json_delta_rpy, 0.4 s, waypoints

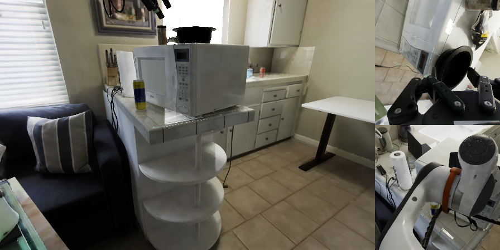R 628 -69 422, 64 -7 -77, 76 19 62, 66. Camera 59 -628 271, 73 58 -36, 62 -78 -1

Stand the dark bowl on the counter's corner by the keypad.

{"arm": {"position": {"x": -25.1, "y": -28.8, "z": -0.9}, "rotation": {"roll": 10.0, "pitch": 0.2, "yaw": -14.1}}}
